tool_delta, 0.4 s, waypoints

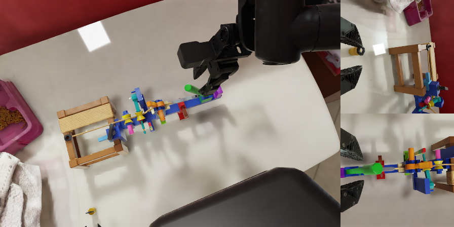R 85 701 266, -27 96 -8, -28 0 96, 38. L -244 852 -157, -19 50 84, 98 7 18, 35. Camera 942, 0 97 24, 100 0 0

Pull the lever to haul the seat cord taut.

R500499501500500500499 L479486515501500491501
